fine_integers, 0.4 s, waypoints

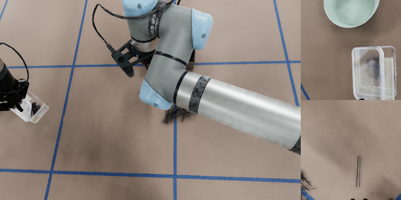R 525 67 62, 0 0 -100, 78 63 0, 16. L 387 484 108, -22 15 -96, 81 -52 -27, 0. Camera 160 -4 706, 38 11 -92, 3 -99 -10
52457,6691,6187,-13516,-28351,58,1602,38708,48414,10775,-25424,-13856,1813,0

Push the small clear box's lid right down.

50692,9073,3635,-13607,-28306,59,1586,43051,50515,8344,-27548,-15135,-33,1
